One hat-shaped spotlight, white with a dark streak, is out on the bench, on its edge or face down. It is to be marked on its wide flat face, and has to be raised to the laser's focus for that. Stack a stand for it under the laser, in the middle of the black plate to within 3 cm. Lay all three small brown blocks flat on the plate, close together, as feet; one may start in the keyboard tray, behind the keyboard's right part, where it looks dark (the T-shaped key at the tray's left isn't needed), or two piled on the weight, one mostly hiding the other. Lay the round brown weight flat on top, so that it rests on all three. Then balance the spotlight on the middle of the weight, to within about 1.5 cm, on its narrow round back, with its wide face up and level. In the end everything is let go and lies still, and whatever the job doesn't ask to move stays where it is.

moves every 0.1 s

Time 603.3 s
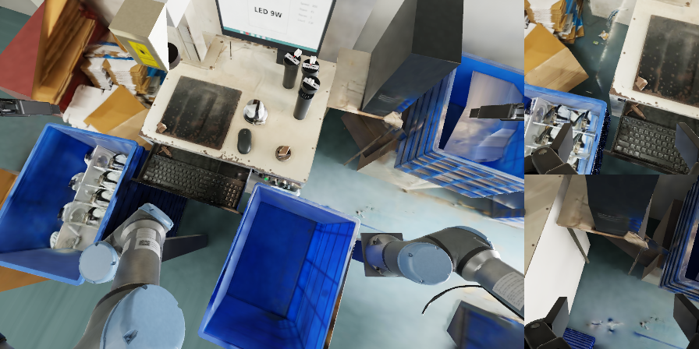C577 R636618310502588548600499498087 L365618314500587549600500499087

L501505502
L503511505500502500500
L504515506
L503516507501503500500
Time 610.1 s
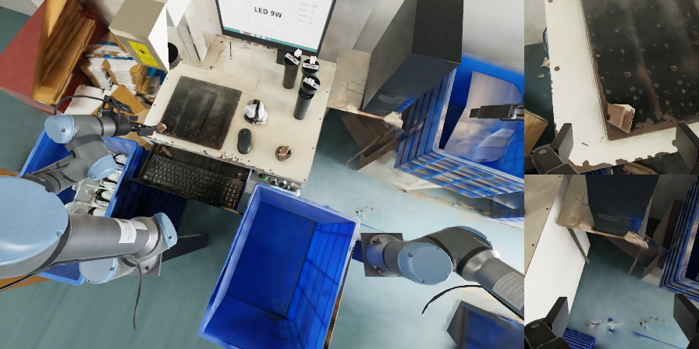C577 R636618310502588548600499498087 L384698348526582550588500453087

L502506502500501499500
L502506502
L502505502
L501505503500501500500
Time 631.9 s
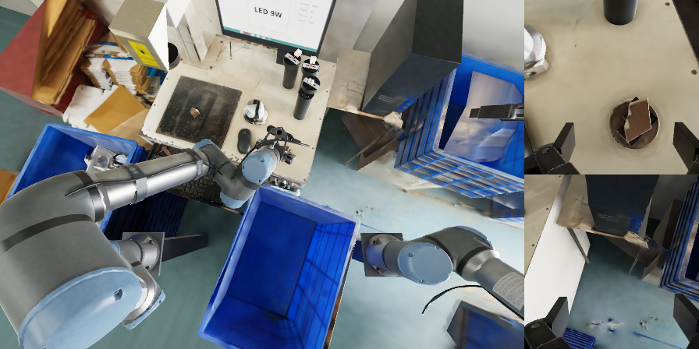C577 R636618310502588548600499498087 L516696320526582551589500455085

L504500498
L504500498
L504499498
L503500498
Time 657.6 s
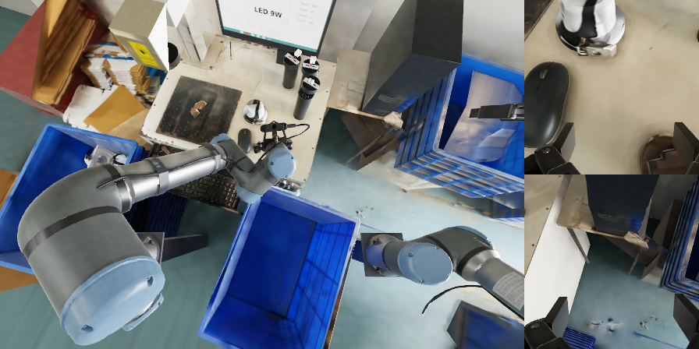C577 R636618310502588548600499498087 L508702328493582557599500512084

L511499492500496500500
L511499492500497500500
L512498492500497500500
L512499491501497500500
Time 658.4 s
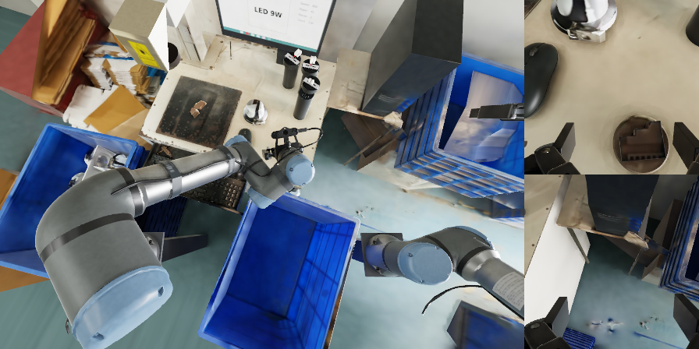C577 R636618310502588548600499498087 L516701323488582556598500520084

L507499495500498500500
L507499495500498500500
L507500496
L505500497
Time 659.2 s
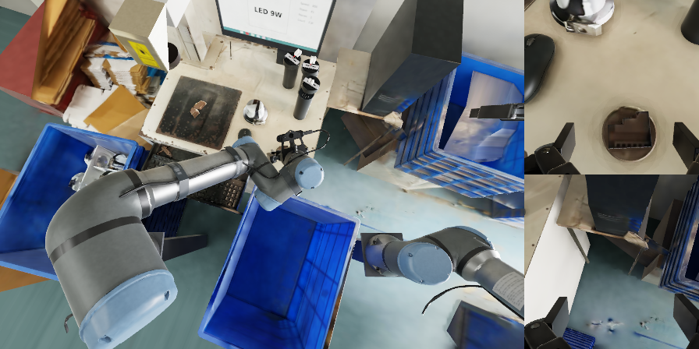C577 R636618310502588548600499498087 L520701320486582556597500524084

L503500497500499500500
L503500497
L503500498
L503499498
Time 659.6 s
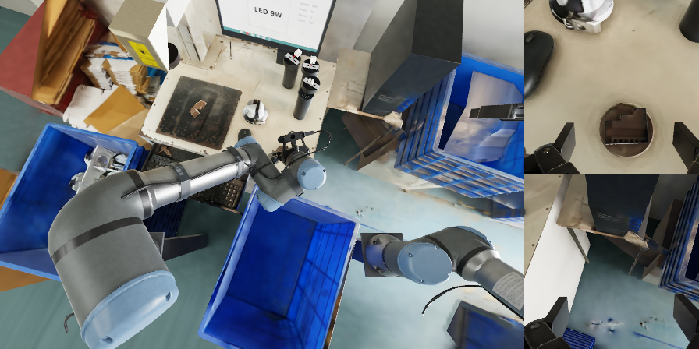C577 R636618310502588548600499498087 L521701319486582556597500525084

L503499498500499500500
L502500498
L503500498
L502500498
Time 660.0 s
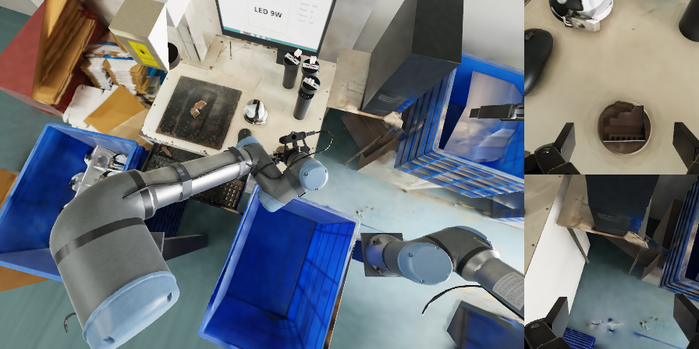C577 R636618310502588548600499498087 L522701319485582555597500526084

L503499498500499500500
L502499498
L503499498
L502500498
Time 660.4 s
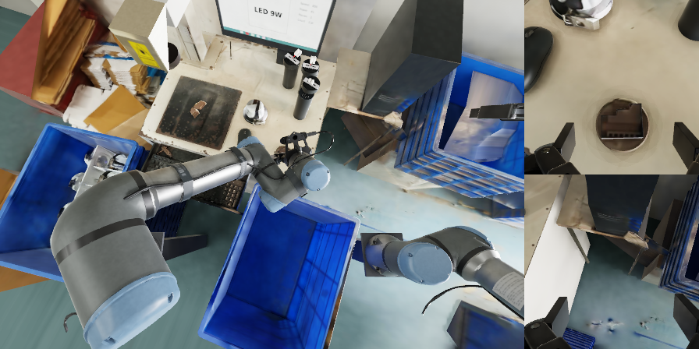C577 R636618310502588548600499498087 L523700318485582555596500526084

L502500499500499500500
hold
hold
hold
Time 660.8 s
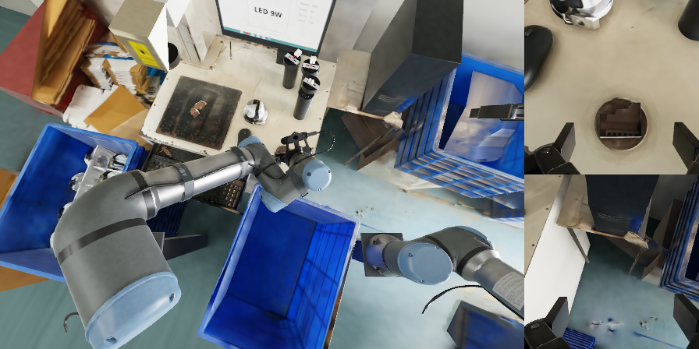C577 R636618310502588548600499498087 L523700318485582555596500527084

hold
L500505501501500500492
L499511503501500500492
L498516505500500500492
L498515505
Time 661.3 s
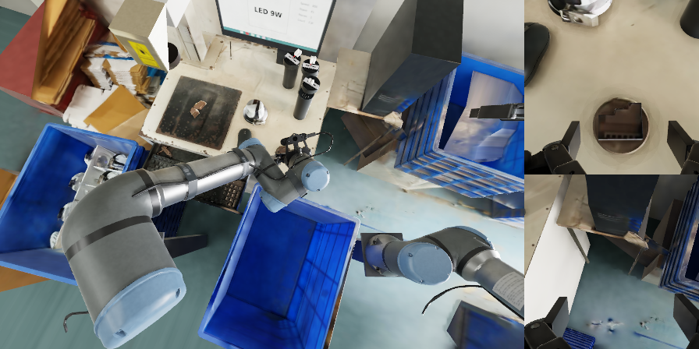C577 R636618310502588548600499498087 L523704319485582555596500527076

L498511504
L499510503
L498510504
L498511504
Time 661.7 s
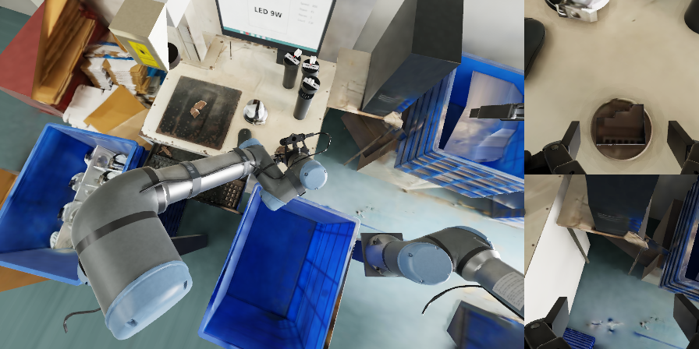C577 R636618310502588548600499498087 L522708321485582555596500527076

L498510504
L499509503
L499509503
L498508502
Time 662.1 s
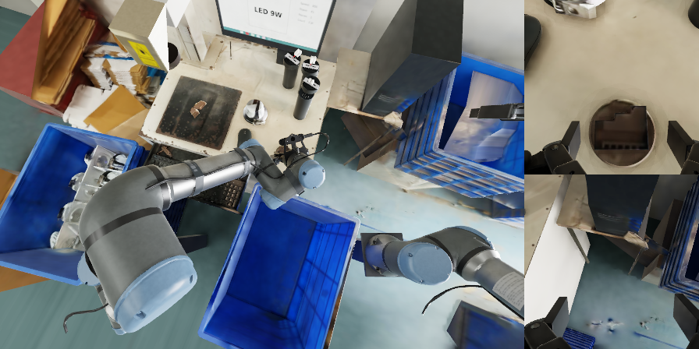C577 R636618310502588548600499498087 L522711322485582555596500527076

L498505502
L499504501
L499504502
L500503501
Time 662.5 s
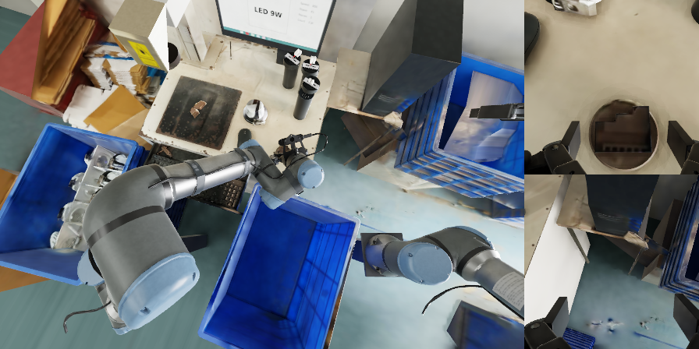C577 R636618310502588548600499498087 L522712322484582555596500527076

L500502501
L500502501
L500502501
hold
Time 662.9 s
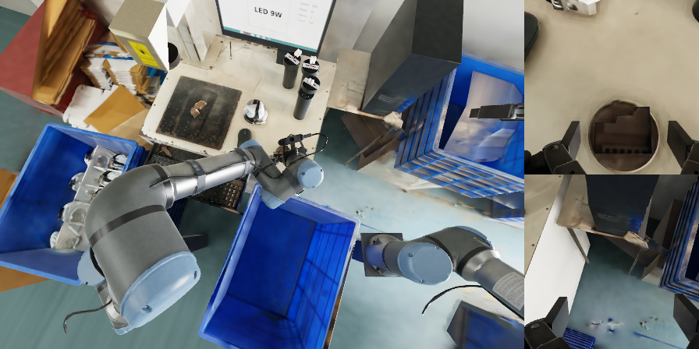C577 R636618310502588548600499498087 L522713322484582555596500527076

L500501501500500500460
L500501501500500500460
L500500500500500500460
L500499500500500500460
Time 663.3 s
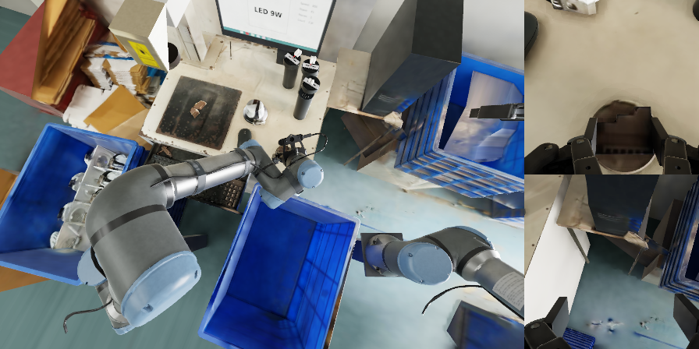C577 R636618310502588548600499498087 L522713322484582555596500527048

L500499500500500500460
L500499500500500500460
L500499500500500500460
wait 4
L500494500
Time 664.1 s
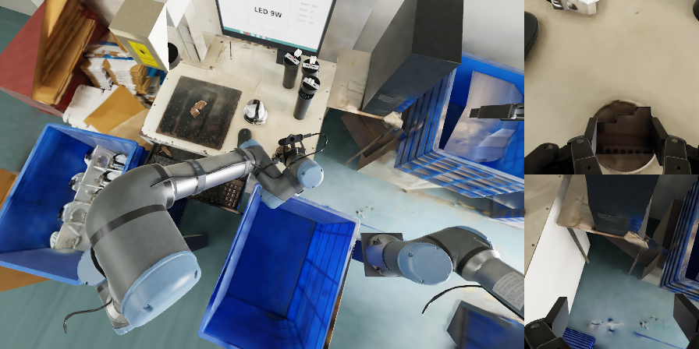C577 R636618310502588548600499498087 L522713322484582555596500527048

L500488500
L500485500
L500491501
L500497501
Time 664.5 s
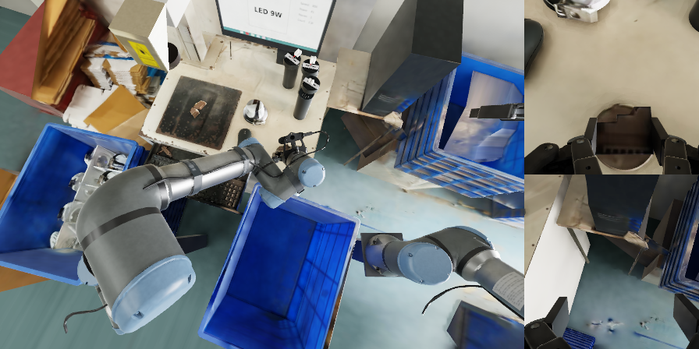C577 R636618310502588548600499498087 L522709322484582555596500527048

hold
hold
L495498503
L490496506
L486495507500499500490
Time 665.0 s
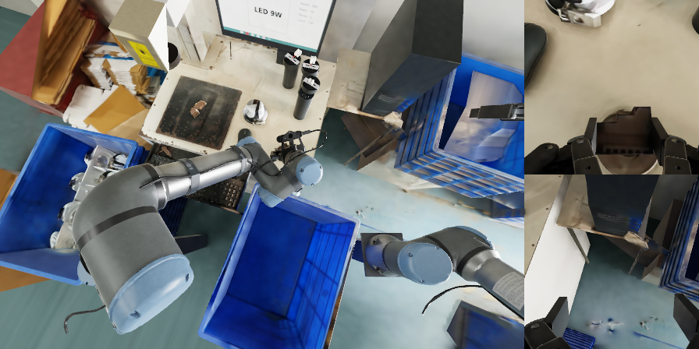C577 R636618310502588548600499498087 L519709324484582555596500527048

L488495507
L488497507500498500490
L487498507500497500490
L486499507500497500490
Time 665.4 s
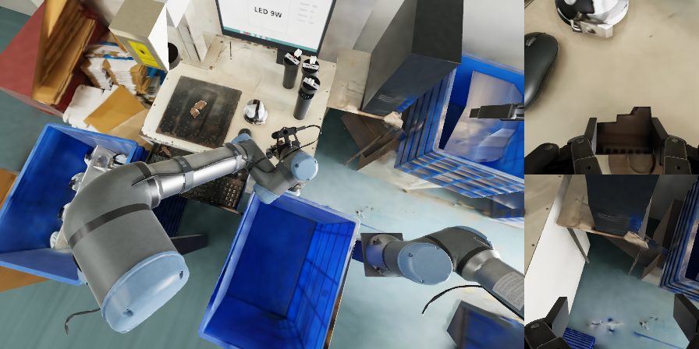C577 R636618310502588548600499498087 L515708326483582554595500530048

L485499507500497500490
L485499508501497500490
L485499508501497500490
L485499508500497500490
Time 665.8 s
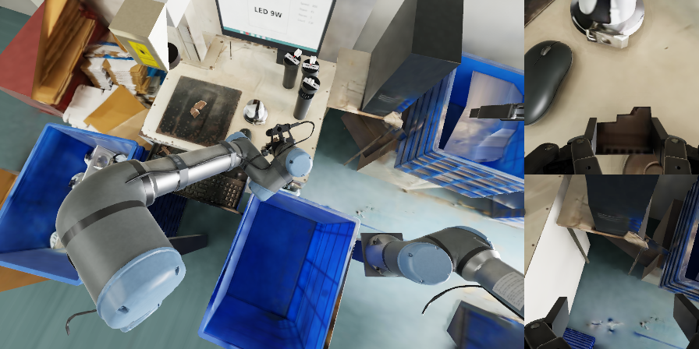C577 R636618310502588548600499498087 L510707329481582554594500533048

L490499505
L490499505500498500490
L488500506
L484499508500497500490
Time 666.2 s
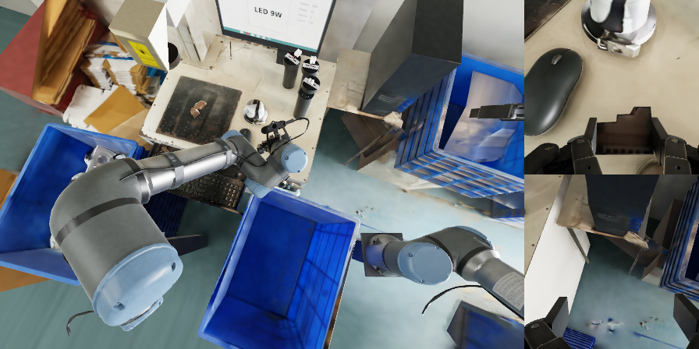C577 R636618310502588548600499498087 L506707331480582554594500535048

L485499508
L486499507500497500490
L485500507500497500490
L485499508500496500490
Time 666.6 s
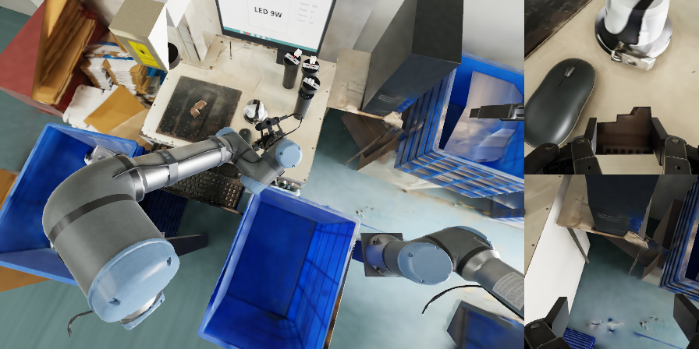C577 R636618310502588548600499498087 L500707335478582553592500539048

L487499507
L487499506500498500490
L486499506500498500490
L485499508500497500490
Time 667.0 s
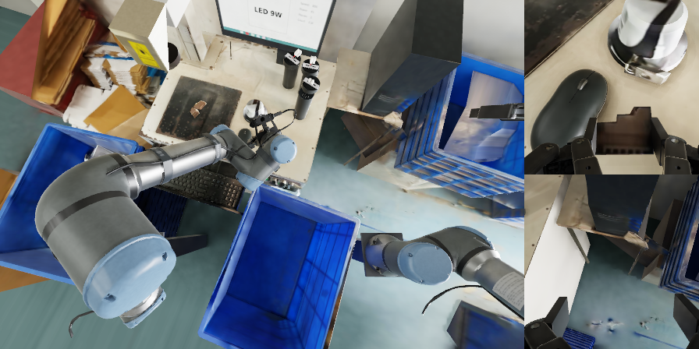C577 R636618310502588548600499498087 L495706337476582552591500542048

L486500508500497500490
L486500508500497500490
L485499507500497500490
L485499508500497500490
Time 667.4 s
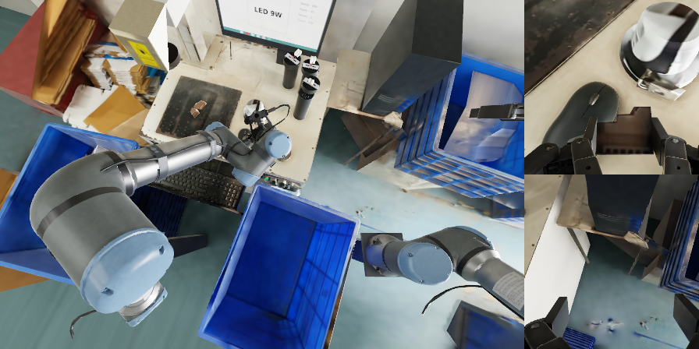C577 R636618310502588548600499498087 L490706340474582551589500545048

L487499506
L487499507500497500490
L487499506
L485499508500497500490
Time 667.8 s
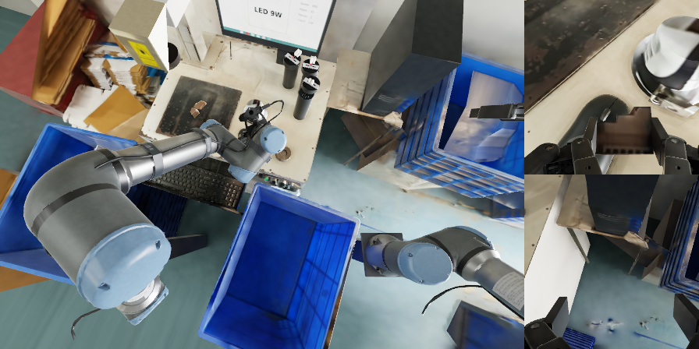C577 R636618310502588548600499498087 L485706343472582550588500548048

L485499507500497500490
L485499508500497500490
L485500507500497500490
L485500508500497500490
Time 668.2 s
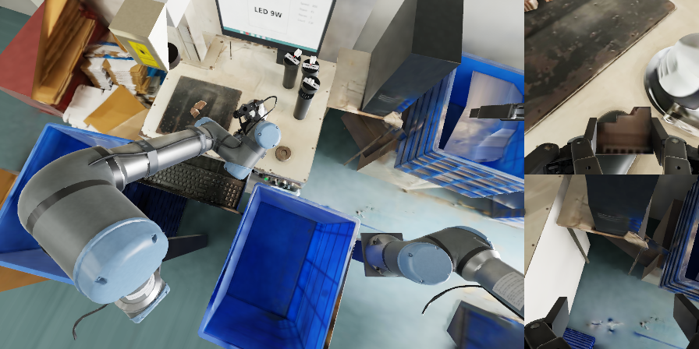C577 R636618310502588548600499498087 L480706346470582549586500551048

L488499506
L487499506500497500490
L487499506
L485500508500497500490
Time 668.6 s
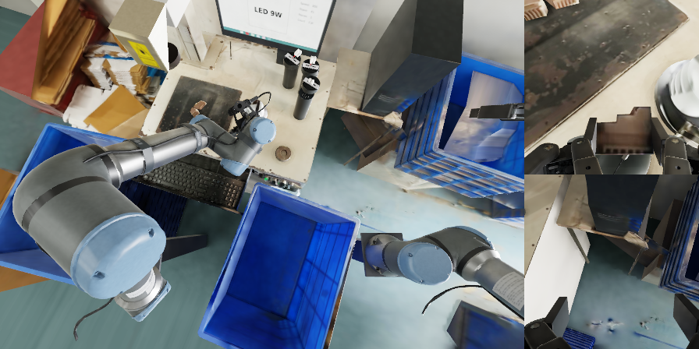C577 R636618310502588548600499498087 L476706348469582548584500554048

L485499508500497500490
L485499508500497500490
L485499507500497500490
L486500507
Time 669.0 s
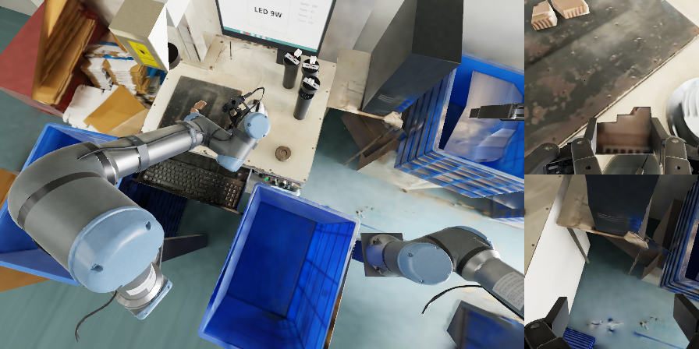C577 R636618310502588548600499498087 L470705352467582547582500557048

L488499506500497500490
L487499506
L487499507500497500490
L485499508500497500490
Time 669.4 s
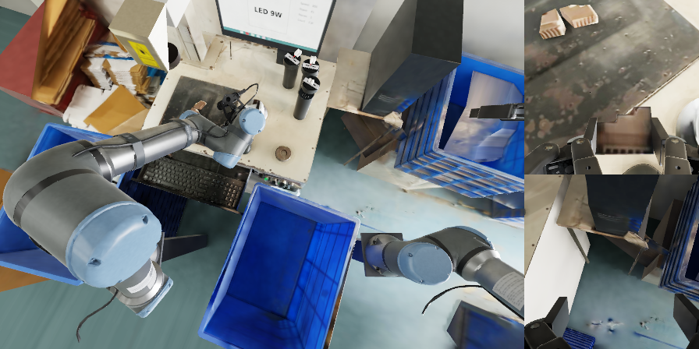C577 R636618310502588548600499498087 L465705354466582546580500560048

L486500508500497500490
L485499508500497500490
L486499508500497500490
L485499507500497500490
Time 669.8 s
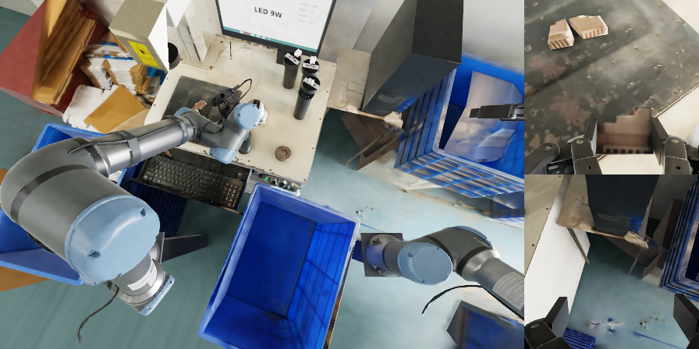C577 R636618310502588548600499498087 L461705357464582545578500562048

L487500506
L487499506500498500490
L487499507500497500490
L486499507500497500490
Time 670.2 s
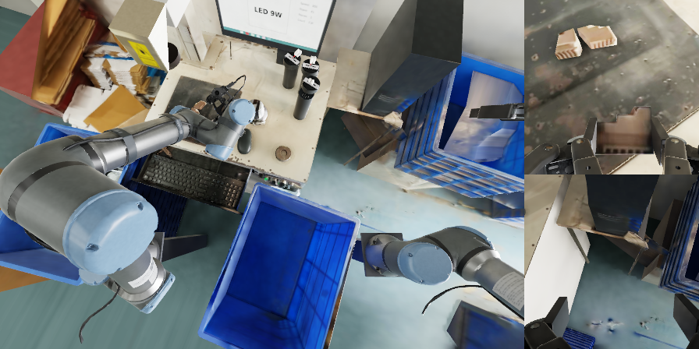C577 R636618310502588548600499498087 L455705360463582543576500565048

L486499508500497500490
L486499508500497500490
L485499508500497500490
L485499508500497500490
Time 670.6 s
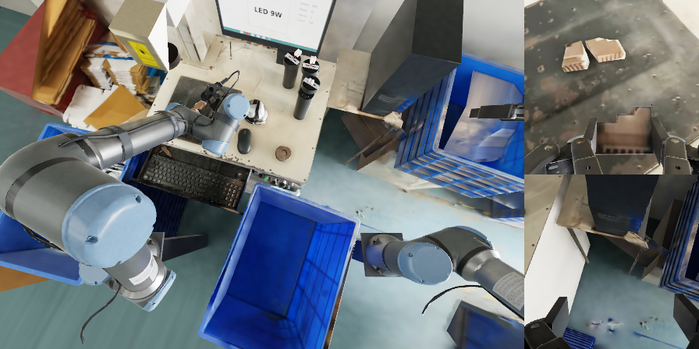C577 R636618310502588548600499498087 L450704363461582542573500568048

L487500507
L488500507500497500490
L488499507
L486500507500497500490
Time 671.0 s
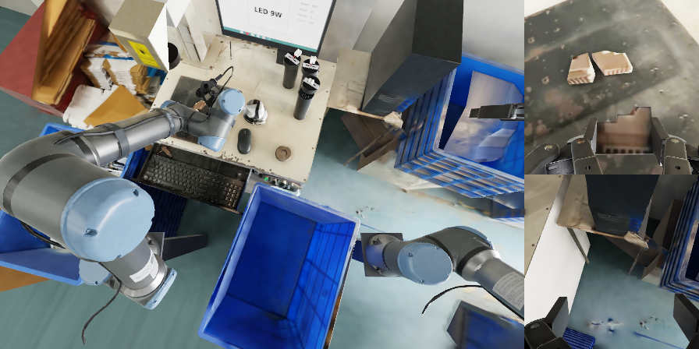C577 R636618310502588548600499498087 L445704366460582541571500570048

L485500507500497500490
L485500507500497500490
L485500508500497500490
L486501508500497500490
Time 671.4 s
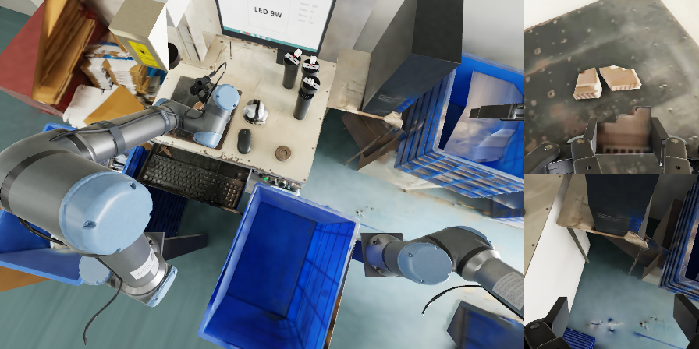C577 R636618310502588548600499498087 L440703368458582539568500573048

L488501507
L490506505
L492510504500499500490
L493514503499498500490
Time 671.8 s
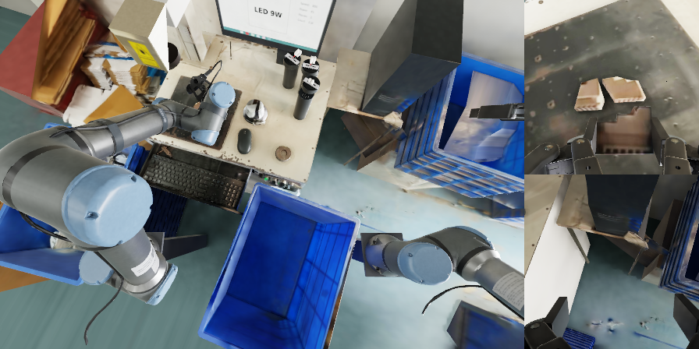C577 R636618310502588548600499498087 L436705371458582539567499574048

L494513502
L495511502
L495510502500499500490
L495510502
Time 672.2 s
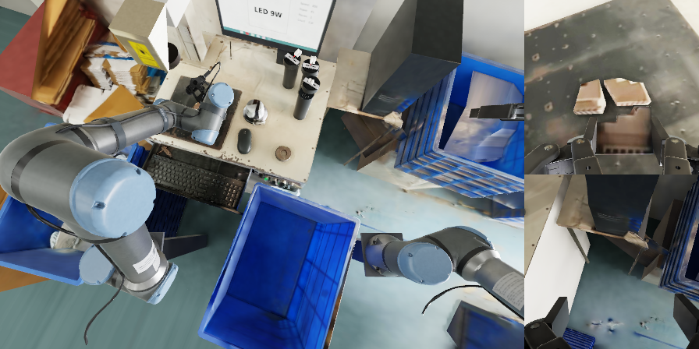C577 R636618310502588548600499498087 L435708372457582538566500575048

L496509501
L496508501
L497507500
L498507500
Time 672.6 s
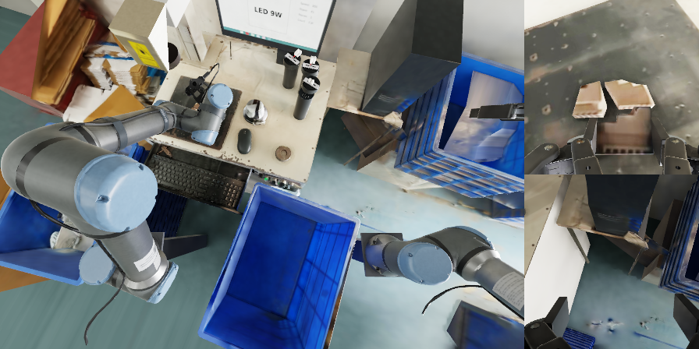C577 R636618310502588548600499498087 L433710372457582538565499576048

L500507499
L500508499
L500507499
L500507499
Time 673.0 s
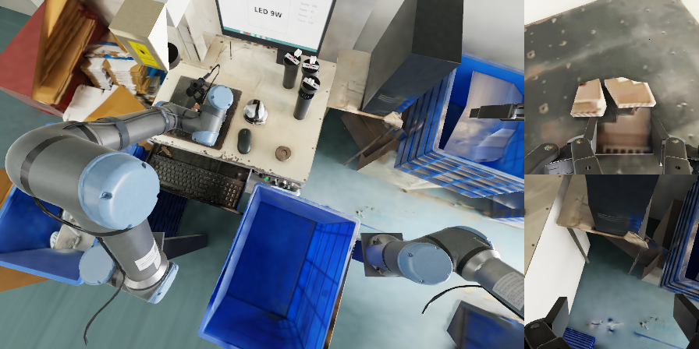C577 R636618310502588548600499498087 L434712372457582538565500576048

L500506499
L499506499
L499505499
L500505499
